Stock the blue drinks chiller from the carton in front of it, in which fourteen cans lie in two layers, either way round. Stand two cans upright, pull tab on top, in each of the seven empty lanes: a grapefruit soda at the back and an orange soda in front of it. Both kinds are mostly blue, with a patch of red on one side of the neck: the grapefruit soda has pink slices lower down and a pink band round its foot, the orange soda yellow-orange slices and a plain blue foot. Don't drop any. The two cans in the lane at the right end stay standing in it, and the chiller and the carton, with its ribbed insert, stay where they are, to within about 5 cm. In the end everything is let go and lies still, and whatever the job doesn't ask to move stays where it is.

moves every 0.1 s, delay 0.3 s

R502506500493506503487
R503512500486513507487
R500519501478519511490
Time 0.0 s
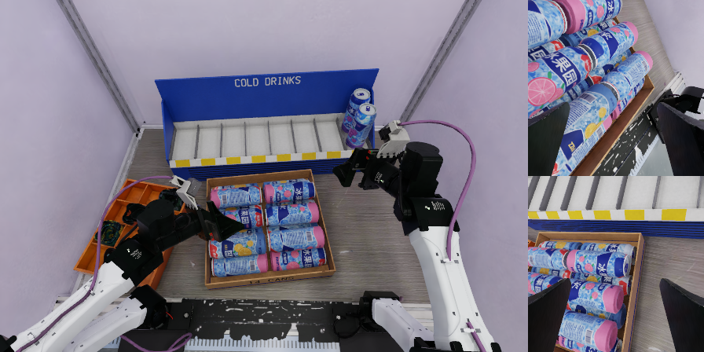C556 R553650360461538584591532528090 L476671333575530559561434456091

R495520503474523514500
R486517505471527517500
R481514506470530518500
R477515507469533518500
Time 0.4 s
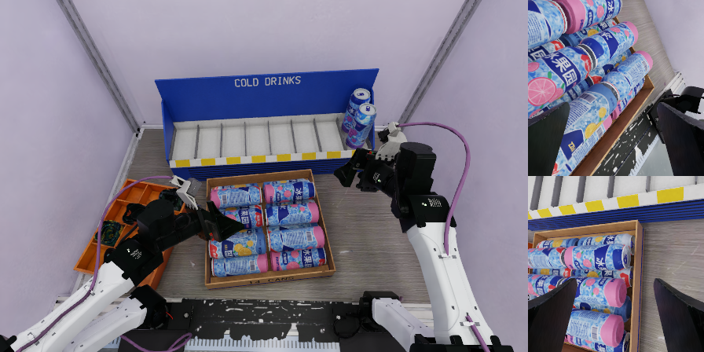C556 R553656360466548581591540514077 L476671333575530559561434456091

R476517507468536517500
R475519506467538515500
R475520505467539514500
R474521504468541513500
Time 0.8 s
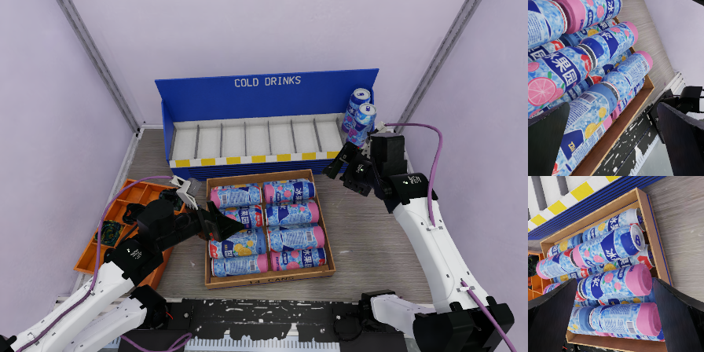C556 R546663362475568569583552479077 L476671333575530559561434456091

R474522503468542512500
R472522502469542510500
R471522503470542509500
R471521504473539506500
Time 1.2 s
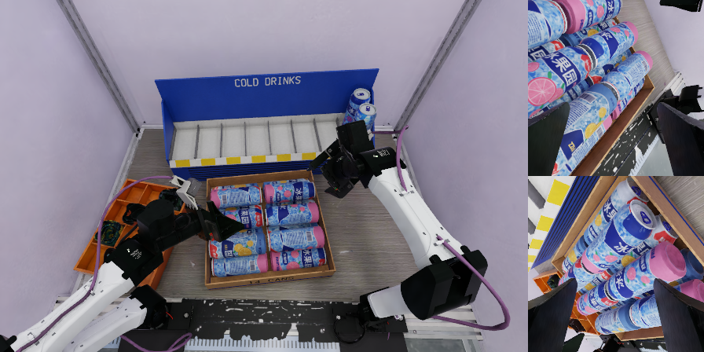C556 R536671365484586549562547438077 L476671333575530559561434456091

R472521505476535504500
R476516505482527503500
R481511504486520502500
R489503500491513501500
